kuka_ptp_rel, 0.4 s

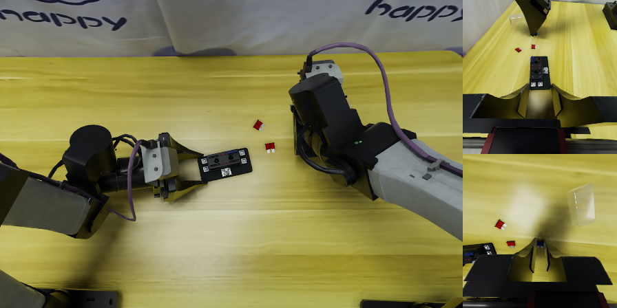R joints 34 103 54 -11 15 22, 331 -122 18, 54 6 -84, 13 -99 1, 18. L joints -19 113 20 67 57 22, 257 82 18, 20 -95 -24, -98 -21 0, 50. Camera 143 11 629, 23 2 -97, 3 -100 -1

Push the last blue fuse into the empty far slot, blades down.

R: PTP_REL {A1 0.18, A2 0.03, A3 -0.13, A4 0.08, A5 0.22, A6 -0.20}
R: GRIP(4.0)
L: PTP_REL {A1 -0.06, A2 -0.03, A3 -0.17, A4 0.18, A5 -0.06, A6 -0.05}
L: GRIP(34.8)
